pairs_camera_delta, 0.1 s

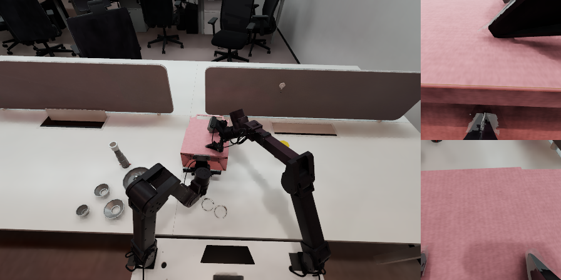R -2 -5 892, -80 21 56, 22 -77 60, 87. L -34 101 899, 6 -55 83, 100 7 -2, 0. Camera 817, 2 -64 -77

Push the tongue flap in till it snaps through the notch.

R: position x=+1 y=+11 z=+6 rotation rx=-1.8 ry=+1.1 rz=-1.0 grip=+1 | L: position x=+0 y=+0 z=+0 rotation rx=+0.1 ry=+0.1 rz=+0.0
